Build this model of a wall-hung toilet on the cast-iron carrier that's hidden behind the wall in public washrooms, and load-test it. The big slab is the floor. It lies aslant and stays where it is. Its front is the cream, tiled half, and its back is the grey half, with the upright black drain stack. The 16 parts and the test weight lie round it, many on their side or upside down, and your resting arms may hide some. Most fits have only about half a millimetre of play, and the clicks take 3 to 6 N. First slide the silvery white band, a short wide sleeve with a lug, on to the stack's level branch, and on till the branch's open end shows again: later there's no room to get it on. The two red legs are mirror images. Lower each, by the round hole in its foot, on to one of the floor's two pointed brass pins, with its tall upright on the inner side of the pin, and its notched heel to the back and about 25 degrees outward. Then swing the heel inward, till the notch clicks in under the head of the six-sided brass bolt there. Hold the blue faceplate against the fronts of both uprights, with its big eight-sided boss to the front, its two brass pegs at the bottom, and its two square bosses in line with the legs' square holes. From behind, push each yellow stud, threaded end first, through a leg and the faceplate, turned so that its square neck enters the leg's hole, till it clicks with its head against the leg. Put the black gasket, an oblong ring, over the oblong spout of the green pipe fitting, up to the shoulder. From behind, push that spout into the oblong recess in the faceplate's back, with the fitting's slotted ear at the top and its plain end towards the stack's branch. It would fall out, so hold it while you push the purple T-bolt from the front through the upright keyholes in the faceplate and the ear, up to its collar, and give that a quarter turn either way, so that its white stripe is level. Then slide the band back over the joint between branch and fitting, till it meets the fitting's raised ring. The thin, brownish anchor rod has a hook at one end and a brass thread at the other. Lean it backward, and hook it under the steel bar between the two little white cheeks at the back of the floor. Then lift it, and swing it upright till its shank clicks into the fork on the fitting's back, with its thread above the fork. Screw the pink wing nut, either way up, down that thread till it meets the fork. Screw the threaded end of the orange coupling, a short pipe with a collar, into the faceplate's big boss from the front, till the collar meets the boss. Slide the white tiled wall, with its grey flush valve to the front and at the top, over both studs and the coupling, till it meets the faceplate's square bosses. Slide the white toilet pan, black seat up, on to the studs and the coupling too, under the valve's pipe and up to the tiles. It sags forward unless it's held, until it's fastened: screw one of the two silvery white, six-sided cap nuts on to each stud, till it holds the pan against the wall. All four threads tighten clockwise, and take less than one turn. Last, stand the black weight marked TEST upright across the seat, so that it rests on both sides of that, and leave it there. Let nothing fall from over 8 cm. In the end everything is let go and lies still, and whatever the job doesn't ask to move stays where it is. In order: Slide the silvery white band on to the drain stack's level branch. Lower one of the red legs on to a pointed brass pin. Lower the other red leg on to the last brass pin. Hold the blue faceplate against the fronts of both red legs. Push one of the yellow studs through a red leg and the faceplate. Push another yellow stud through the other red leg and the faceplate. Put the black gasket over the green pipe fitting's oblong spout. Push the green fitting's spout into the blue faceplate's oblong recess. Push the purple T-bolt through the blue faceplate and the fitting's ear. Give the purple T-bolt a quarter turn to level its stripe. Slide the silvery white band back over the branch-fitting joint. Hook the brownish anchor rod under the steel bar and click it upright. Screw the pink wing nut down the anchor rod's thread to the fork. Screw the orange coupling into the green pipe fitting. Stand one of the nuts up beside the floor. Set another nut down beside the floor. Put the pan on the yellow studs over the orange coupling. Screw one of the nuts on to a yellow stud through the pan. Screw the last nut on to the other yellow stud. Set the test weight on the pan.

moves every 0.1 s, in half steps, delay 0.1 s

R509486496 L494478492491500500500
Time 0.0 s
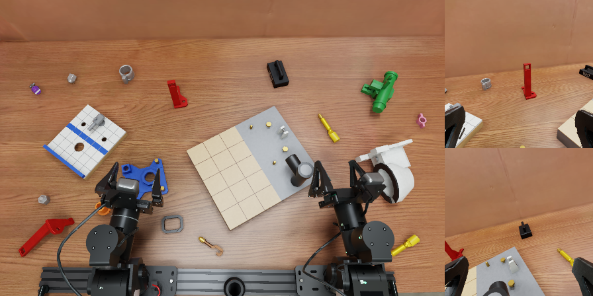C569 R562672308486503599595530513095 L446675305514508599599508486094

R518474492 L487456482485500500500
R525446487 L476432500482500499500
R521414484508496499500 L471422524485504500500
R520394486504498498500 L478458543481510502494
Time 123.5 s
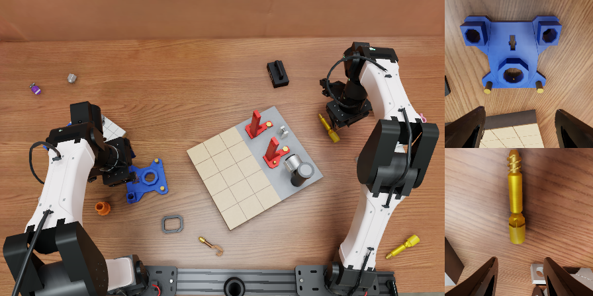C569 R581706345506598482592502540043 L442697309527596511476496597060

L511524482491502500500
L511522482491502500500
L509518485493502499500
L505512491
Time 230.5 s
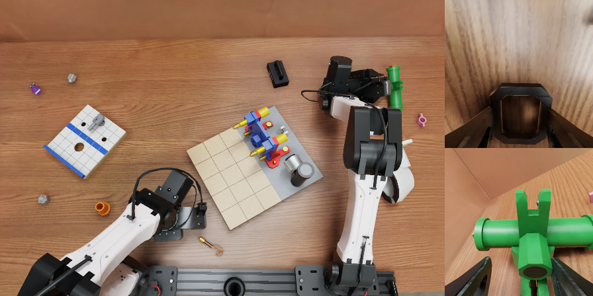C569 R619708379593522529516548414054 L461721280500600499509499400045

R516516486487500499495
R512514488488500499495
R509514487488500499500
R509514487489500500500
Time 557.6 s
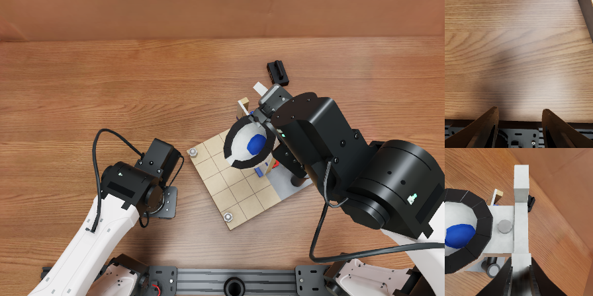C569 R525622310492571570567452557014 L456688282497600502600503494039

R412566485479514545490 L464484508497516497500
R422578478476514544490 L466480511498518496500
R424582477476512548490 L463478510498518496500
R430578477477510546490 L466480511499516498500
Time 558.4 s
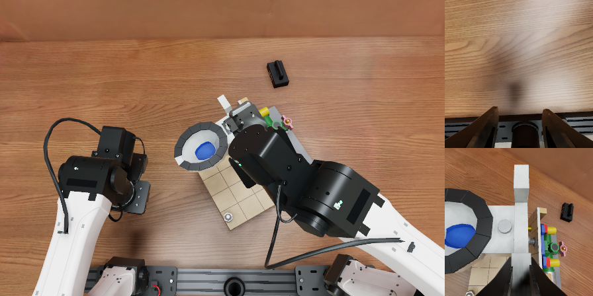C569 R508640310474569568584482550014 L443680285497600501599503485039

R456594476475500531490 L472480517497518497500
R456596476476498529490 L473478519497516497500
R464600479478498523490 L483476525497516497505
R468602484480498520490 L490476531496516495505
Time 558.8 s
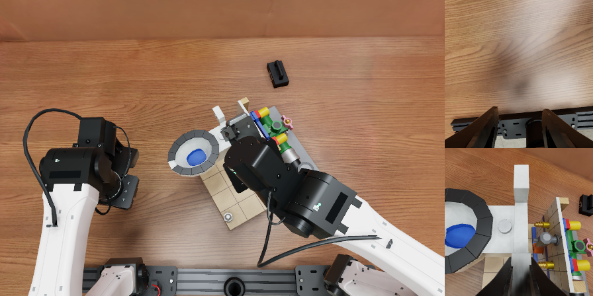C569 R504653310470569566587491549014 L438676287497600501598503479040

R473598484481498517490 L493478534496514495500
R478598486481498515490 L509484535496514495500
R482602490482498515490 L526490539496514495500
R482590489482498515490 L530496532496512495500
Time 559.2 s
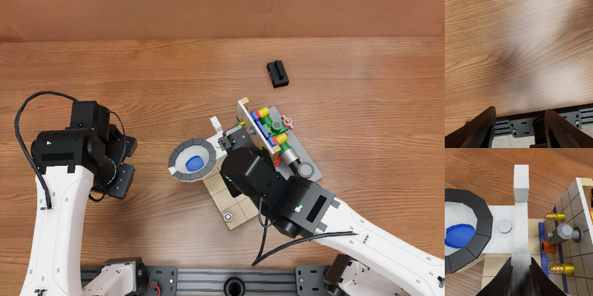C569 R503665311469569566587493549014 L437672292497600500596503473043

R487590491482496513490 L543502533496512495500
R489592494481496511490 L552504533496510495500
R490574493481496511490 L560508536496510495500
R489560485479496507490 L560512536496508495500
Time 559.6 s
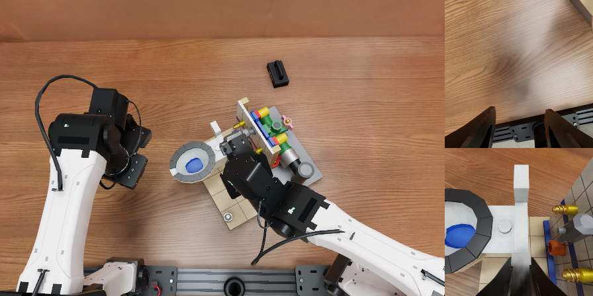C569 R502675312467567566587495548014 L444671298497600500593503463043

R485542482480494509490 L561516534496506495500
R480532485483494512490 L563518537496506495500
R480532485483494512490 L560518535496506495500
R482532484483496512490 L553518531498506495500
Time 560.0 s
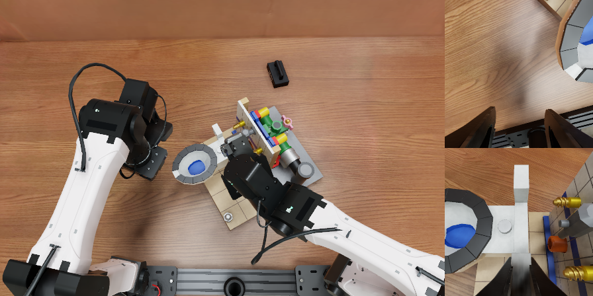C569 R503677312468568565587495549014 L453672303497600498590502457043

R486530484483496510490 L545518526498504495500
R489524485486496508490 L532514518
R489512490490498507490 L527514516
R490502493494498505490 L526512514
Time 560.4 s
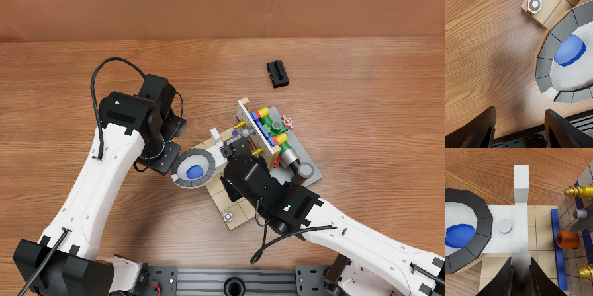C569 R502681311465571561587500550014 L459674306498600498589501454043

R495498498 L527512516
R496496500 L527514516
R498494501 L524514515
R499494503 L524514515
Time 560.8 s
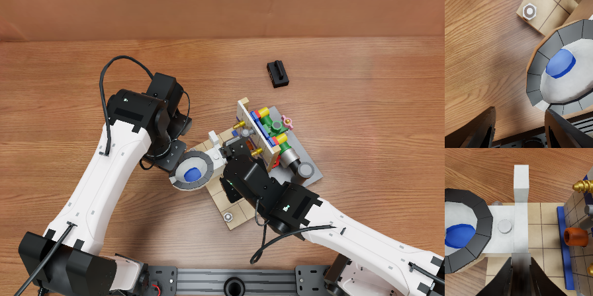C569 R501682310463572559586503550014 L462674307498600499589501454043

R499494503 L524514515
R499494503 L519512513
R499494503 L513510509
R499494503 L510508508
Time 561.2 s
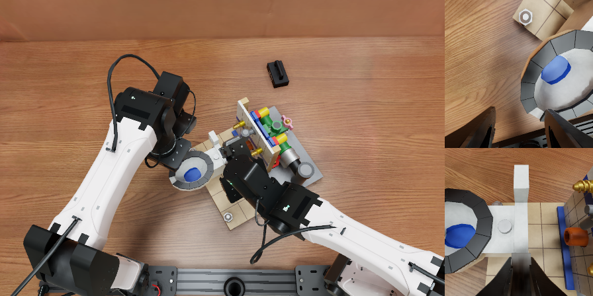C569 R501682310463572559586503550014 L464675308498600498589501454043

R499494503 L510510508
R499492503 L510510507
R499494503 L510510507
R497494503 L509508505
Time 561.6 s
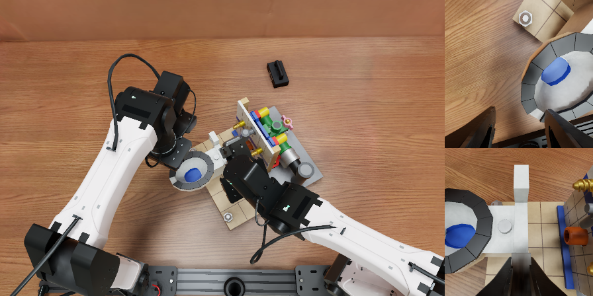C569 R501682310464572559586503550014 L464675309499600498589500455043

R497492503 L506504504
R497492503 L503502503
R497492503
R499494503
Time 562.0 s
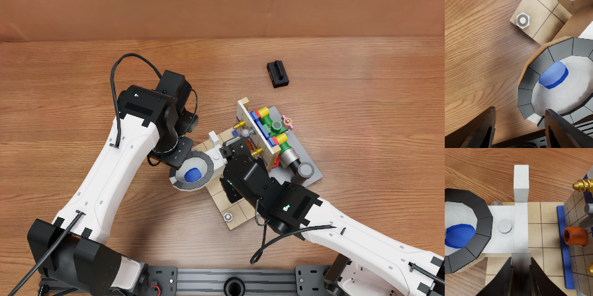C569 R501682310464572559586503550014 L465676309500600497589499455043

R499496503
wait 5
L500520496501498502500
L503534492501496502500
L499540483495496504500
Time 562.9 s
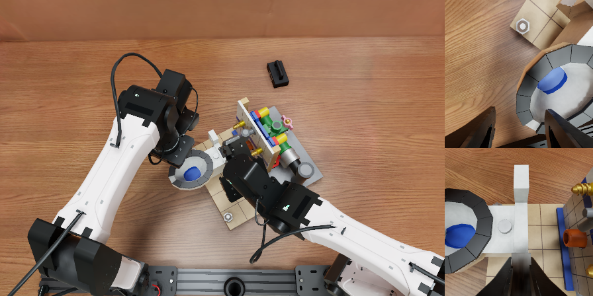C569 R501681310464572559586502550014 L466676311501600499589499455043

L494540476494496505500
L492536482497496503500
L490534483
L489526481
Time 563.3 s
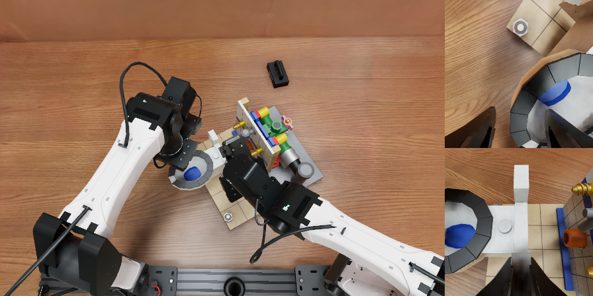C569 R501681310464572559586502550014 L467683311501600499590499457043

L490520483
L490518483
L490518483
L490522483
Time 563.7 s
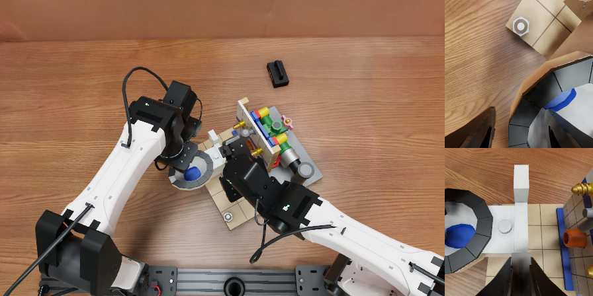C569 R501681310464572559586502550014 L467686310501600499590499457043

L490518483
L490512483
L490506483
L491506484
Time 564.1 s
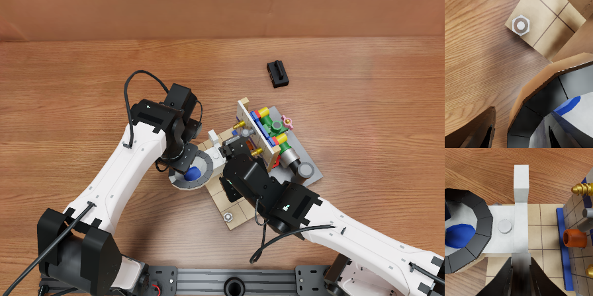C569 R501681310464572559586502550014 L467688310500600498590499457043

L491504484
L492502488
L495498494501500502486
L496498495501500502486
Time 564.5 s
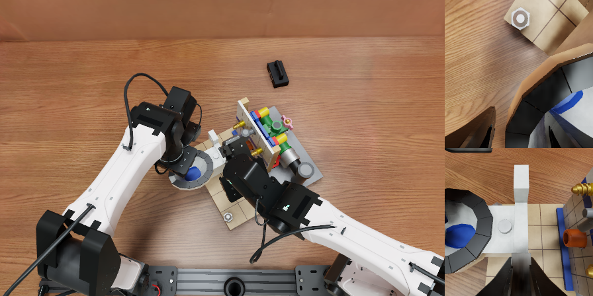C569 R501681310464572559586502550014 L466689309500600498590499457040

L497500497498500501493
hold
hold
hold
L498500501500500500486
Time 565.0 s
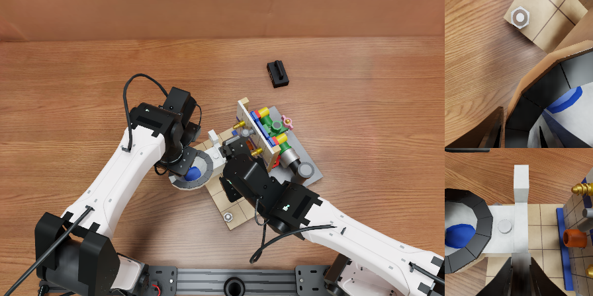C569 R501681310464572559586502550014 L466688308500600498590499457030

L498502501500500500486
L498502501500500500494
hold
hold
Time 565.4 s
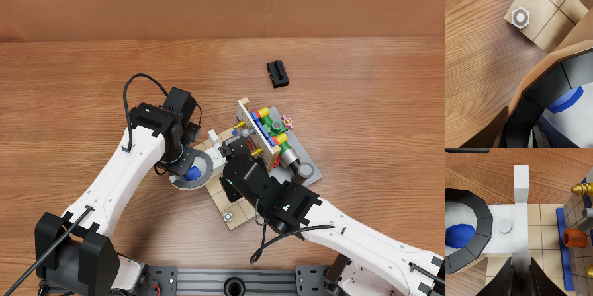C569 R501681310464572559586502550014 L466688308500600498590499457020

hold
L502502499498500501480
L502500499498500501480
L500500500500498500481
hold
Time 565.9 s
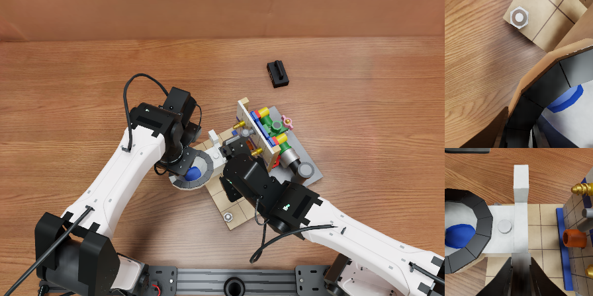C569 R501682310464572559586502550014 L466688308500600498589499455019

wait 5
R500500500501500502520
R500500500501500502520
R501502497500500500515
R515532484493500490500 L506494504
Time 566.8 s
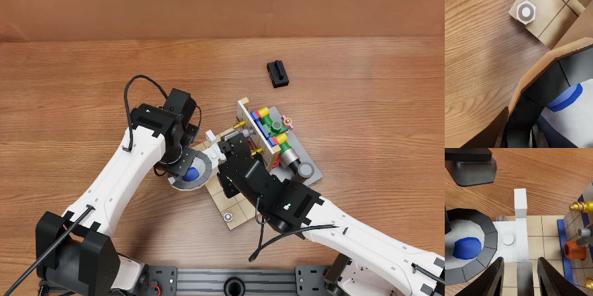C569 R499677312460567562587505550032 L465689308497600497591501459019

R517542484491498489500 L509494505500506496490
R514538487491498491500 L508494503500508496490
R519522474493498490500 L509494505502506495490
R521502460494498492500 L509492505502506495490
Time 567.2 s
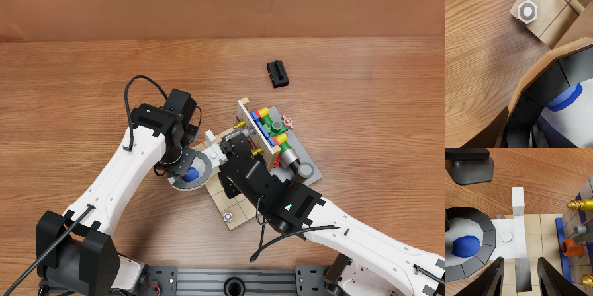C569 R500678311462569561587504549032 L465689308497600497591501459019

R525472454 L508492503503504497490
R524448452 L506494504
R514458472 L504494505
R500470491504500505500 L504494505
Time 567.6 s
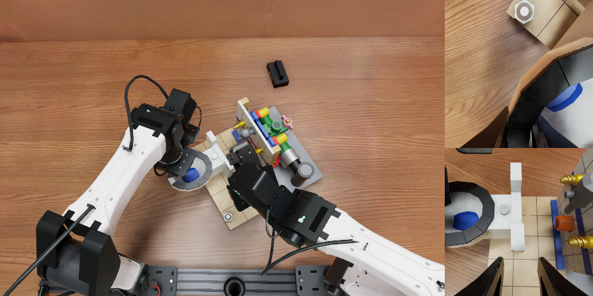C569 R506676304465573559586501550032 L465689308498600497590501457019

R495480502 L504494505
R492484501 L502494504
R492482501 L502494504
R492482501 L502496504
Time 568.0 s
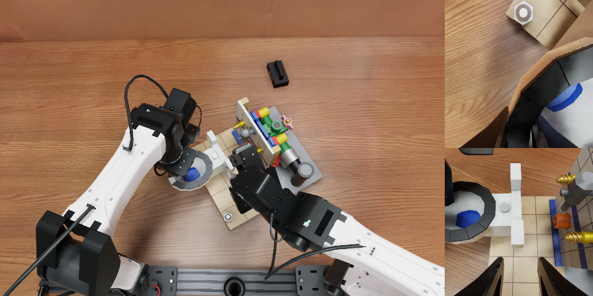C569 R506675303465572559587502550032 L465689308498600497590500457019

R493484503 L501496502
R496490502
R498496501
hold
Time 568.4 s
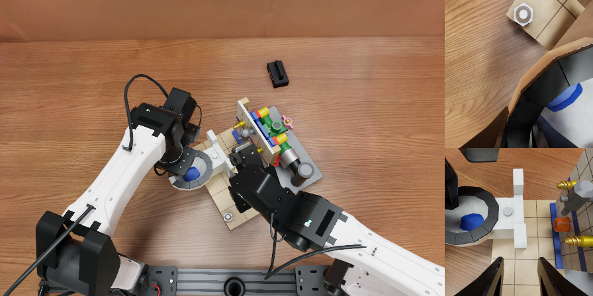C569 R505673303464571560587502550032 L465689308498600497590500457019

hold
L512500508501502497490
L524504513500504496490
L533506520502506495490
L535514519500506496490
L525520513
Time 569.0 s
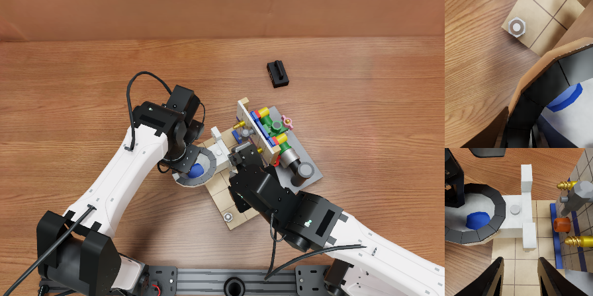C569 R505673303464571560587502550032 L469688310501600501589500455019

L520520511
L518516511
L519514513497500499490
L518514511
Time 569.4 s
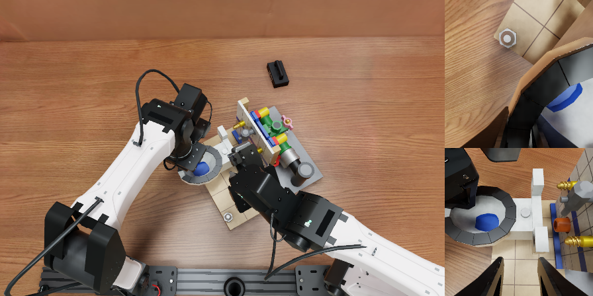C569 R505673303464571560587502550032 L471689312501600500588499453019

L518514510
L520514511
L518514510
L511512506
